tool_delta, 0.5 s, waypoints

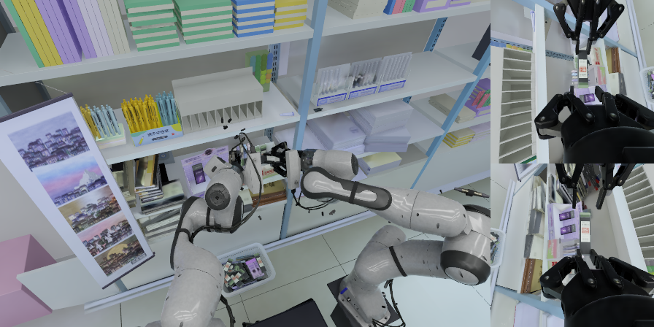R 85 799 837, -77 39 50, -11 -86 50, 29. L -22 778 782, 15 49 86, 10 85 -51, 56. Camera 1011, 0 70 71, 100 0 0

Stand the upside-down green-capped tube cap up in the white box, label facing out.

R501501504500500502471 L496498523499499499501
